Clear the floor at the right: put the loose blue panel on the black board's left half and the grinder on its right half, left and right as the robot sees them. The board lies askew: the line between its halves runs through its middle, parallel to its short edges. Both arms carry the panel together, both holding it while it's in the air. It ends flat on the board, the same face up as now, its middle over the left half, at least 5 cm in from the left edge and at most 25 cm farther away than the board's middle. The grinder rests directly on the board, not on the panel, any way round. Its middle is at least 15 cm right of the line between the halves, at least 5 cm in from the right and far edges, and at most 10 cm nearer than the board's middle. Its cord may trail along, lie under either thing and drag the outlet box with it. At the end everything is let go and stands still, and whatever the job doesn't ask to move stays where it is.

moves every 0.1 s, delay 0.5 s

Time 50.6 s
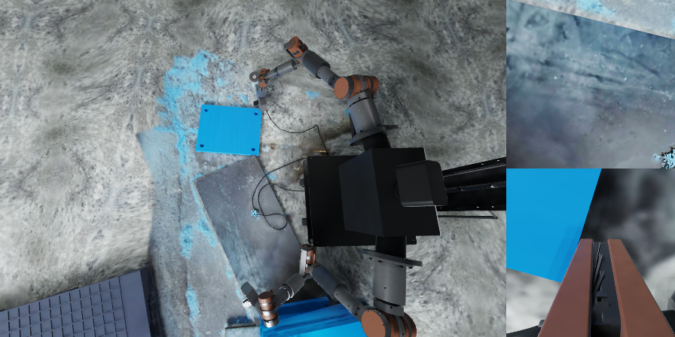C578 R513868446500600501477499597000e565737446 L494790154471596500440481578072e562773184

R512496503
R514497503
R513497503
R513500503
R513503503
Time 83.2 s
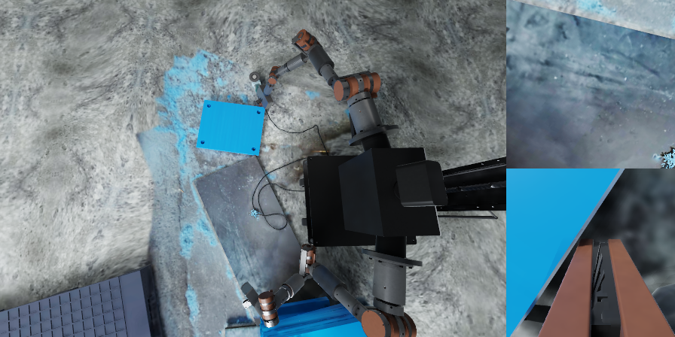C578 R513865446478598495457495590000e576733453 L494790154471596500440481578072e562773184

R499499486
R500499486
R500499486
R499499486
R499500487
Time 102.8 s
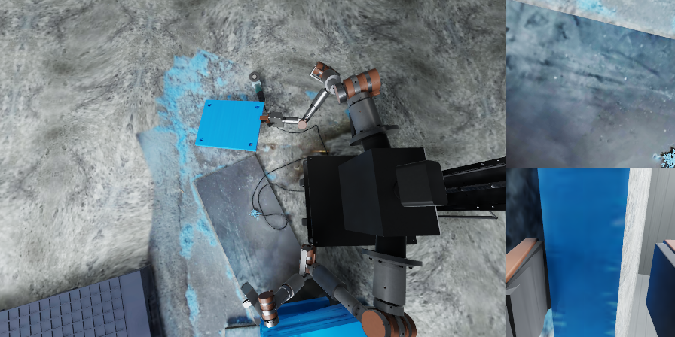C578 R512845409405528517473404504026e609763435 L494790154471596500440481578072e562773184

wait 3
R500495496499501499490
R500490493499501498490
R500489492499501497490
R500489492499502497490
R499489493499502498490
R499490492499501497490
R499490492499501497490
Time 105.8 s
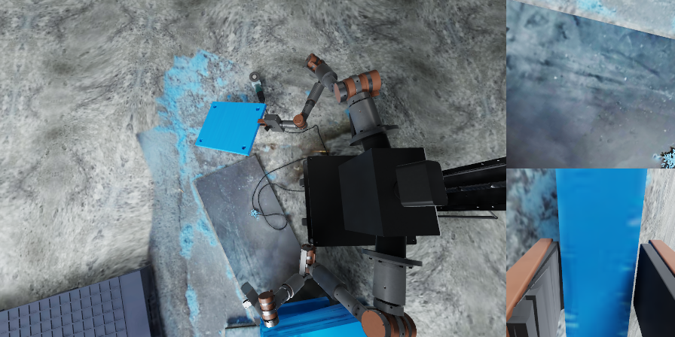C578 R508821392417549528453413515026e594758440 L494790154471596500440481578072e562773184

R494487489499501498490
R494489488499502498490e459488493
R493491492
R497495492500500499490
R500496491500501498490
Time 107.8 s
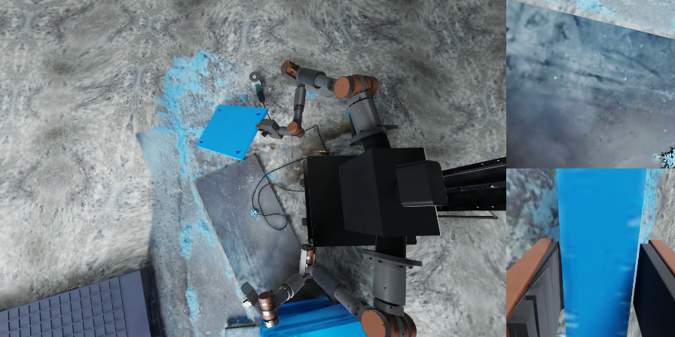C578 R506810379426558535448418525026e562755430 L494790154471596500440481578072e562773184

R500500497
R500499497e488495495
R500500497e486494495
R499499496
R500499497
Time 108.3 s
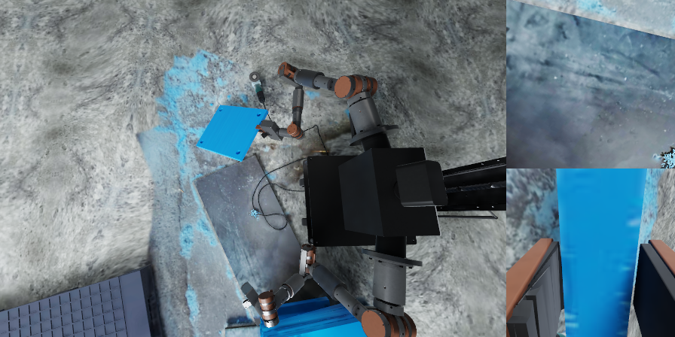C578 R506809377427558536448418526026e558755427 L494790154471596500440481578072e562773184

R500500497501500500490
R500500497e490497493
R500499496e487494494
R499498497500500499490
R499500498
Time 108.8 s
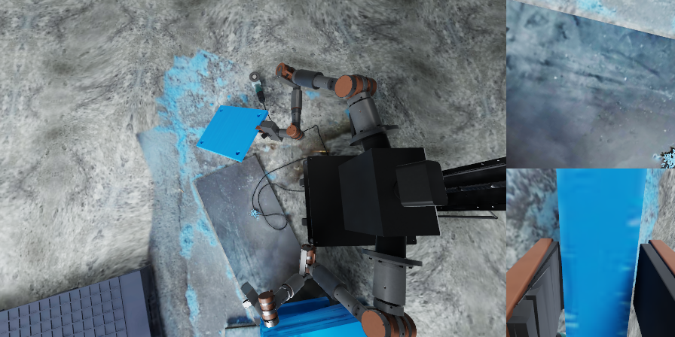C578 R506809376427558536448419526026e554753425 L494790154471596500440481578072e562773184

hold
hold
hold
R501499494501501500490
R501497488500502499490
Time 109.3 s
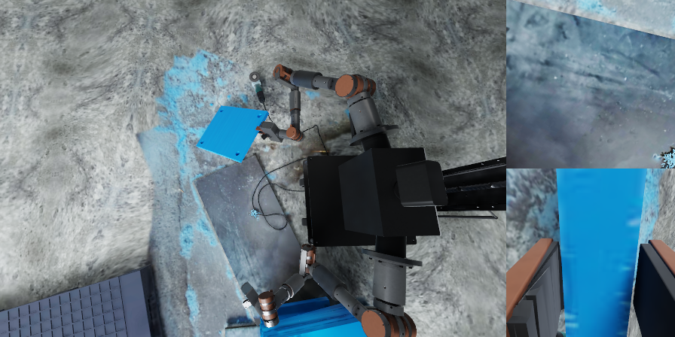C578 R506809375428558537448419527026e551753423 L494790154471596500440481578072e562773184

R501497485500502499490
R500497486500502499490
R500498489e488498487
R500498490500501499490e486497486
R499496487500502499490
R500497485500502499490
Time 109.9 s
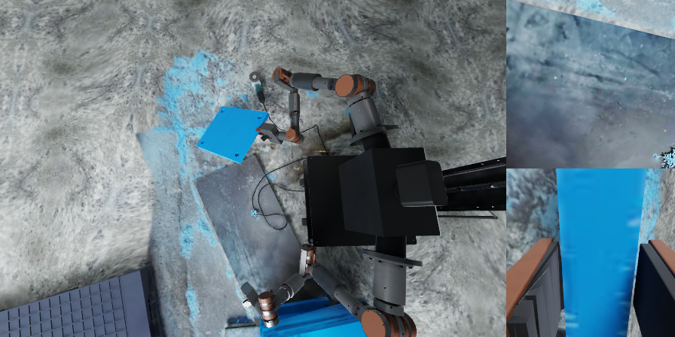C578 R507808371429559539449419529026e549755419 L494790154471596500440481578072e562773184

R500497485500502499490
R500498491
R499498490500501499490
R500497488500502499490e489499482
R500497486500502499490e488498480
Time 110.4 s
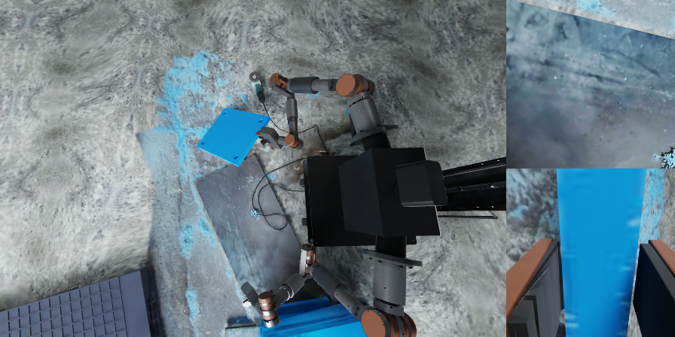C578 R507807365432560542449420532026e545756410 L494790154471596500440481578072e562773184

R498496485500502499490
R499498490
R500498491500501499490
R500497488500503499490
R499497486500503499490
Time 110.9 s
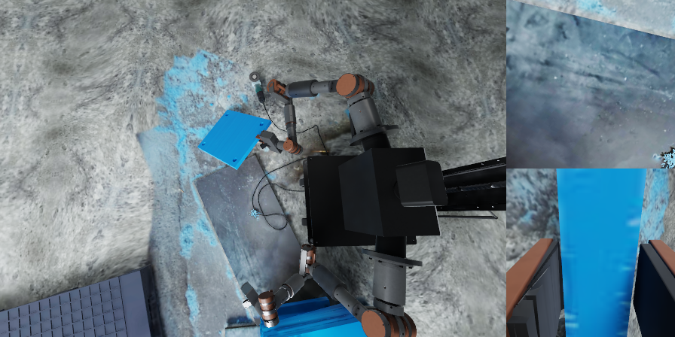C578 R507805359435561545450421535026e542758402 L494790154471596500440481578072e562773184

R499497486
R500498491500501499490e494497489
R500499492e494496490
R498498490500501499490
R499498490500502499490
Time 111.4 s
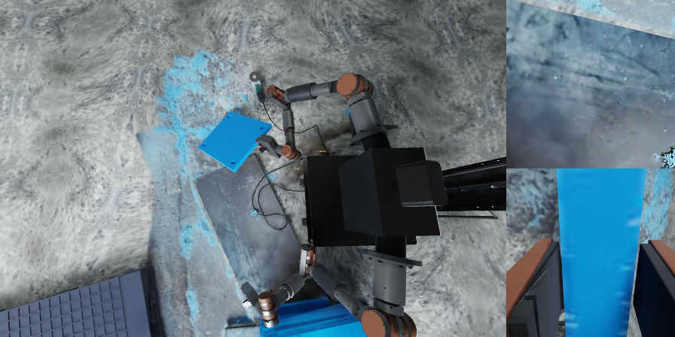C578 R507804353438562548451422539026e540759395 L494790154471596500440481578072e562773184

R499497491
R500498492500501499490
R500499493
R499499494
R499499495500501499490
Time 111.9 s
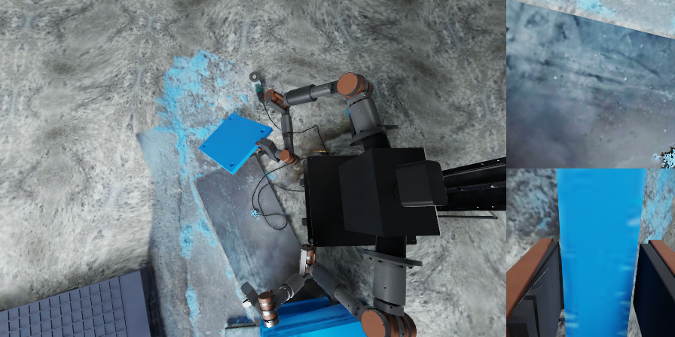C578 R506803348440563549452423541026e538759389 L494790154471596500440481578072e562773184

R499498495
R500499495
R500499495501500499490
R499499496e495495494
R499499496500500499490e495495496
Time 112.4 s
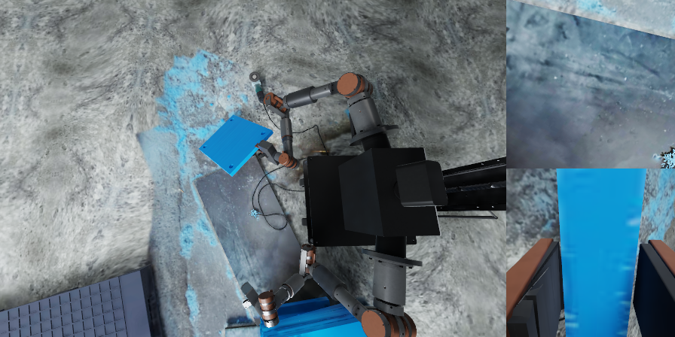C578 R506802344442564550452423543026e538759384 L494790154471596500440481578072e562773184

R499499497
R500499497
R500499497
R500500497501500499490
R500500497
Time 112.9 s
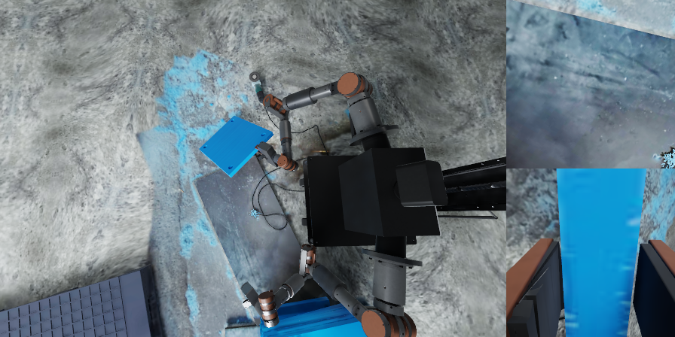C578 R506802342443564551453424544026e537758381 L494790154471596500440481578072e562773184

R500499497
R500500498500500499490
R500500498
R500499497
R500499497
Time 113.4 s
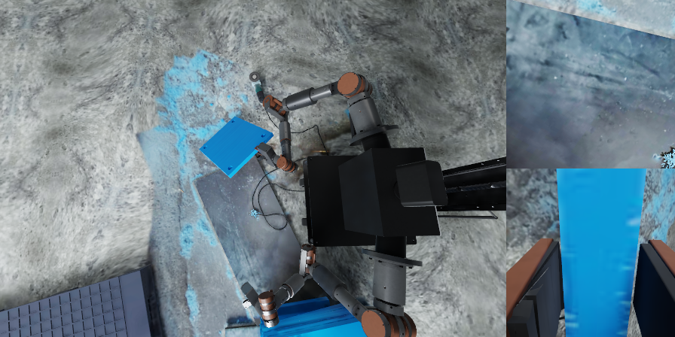C578 R505801341444565552453424545026e536758379 L494790154471596500440481578072e562773184

R500500498
R499500498501500499490
R500499498e496495497
Re496496499
hold
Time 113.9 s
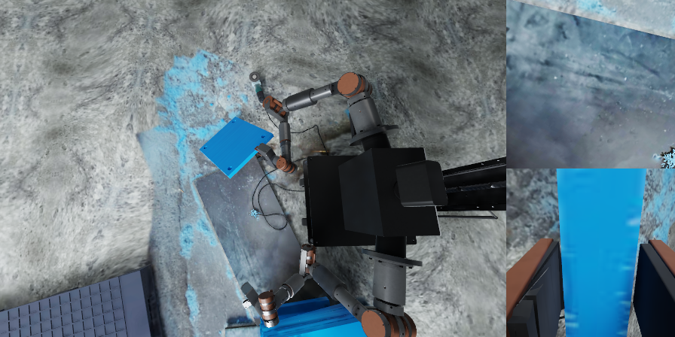C578 R505801340445565552453424545026e536758378 L494790154471596500440481578072e562773184

hold
hold
L495500505500501501500e500500500
L481500519502503503500e500499502
L465501540505505506500e499498505
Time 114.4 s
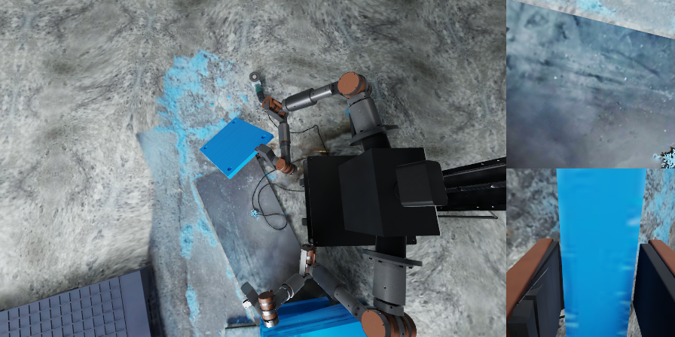C578 R505801339445565552454424546026e535757377 L494790154471596500440481578072e562773184

L455501564508507509500e500499507
L452501587511508509500e501498509
L457501607515509508500e500497511
L468499623519509506500e500497512
L484499633522509503500e500496512
L500498636523509500500e500496513
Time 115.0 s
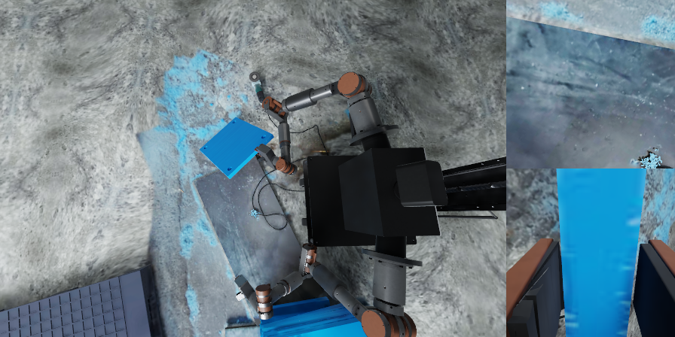C578 R505801339445565552454424546026e535757377 L479789171461592509448470580072e562772186

L516498630522508495500e500496513
L528498618521506492500e500496513
L534498601519504491500e502497511
L534499579515504491500e501497509
L528500556510503492500e500497507
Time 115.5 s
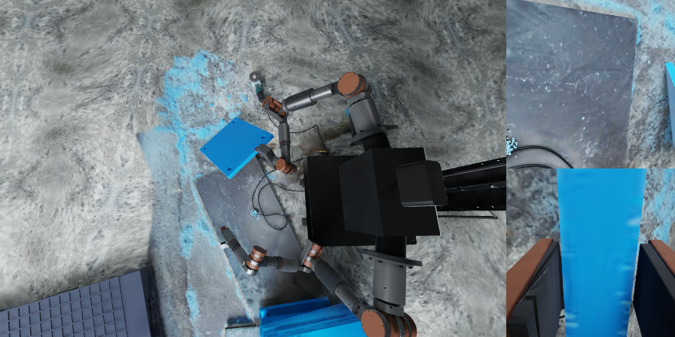C578 R505801339445565552453424546026e535757377 L464789239457576548463436568072e562770191

L517500531505501495500e500498504
L506500510e500500501
hold
hold
hold
